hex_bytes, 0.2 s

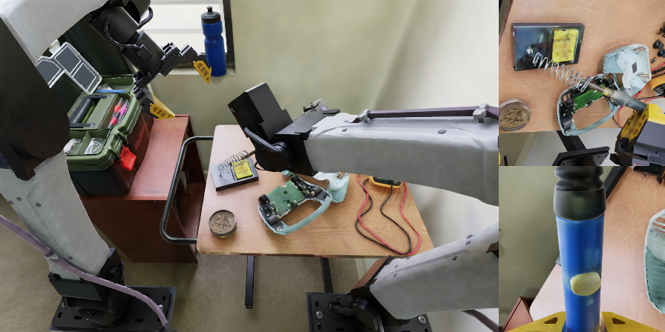R 69 399 420, 20 56 80, 52 63 -57, 15. L -133 320 456, 53 85 3, 75 -49 45, 93. Camera 559, -1 77 64, 100 2 0

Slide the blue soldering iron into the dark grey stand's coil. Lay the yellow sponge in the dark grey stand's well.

79F80A819800800800FFF800800800800800800010
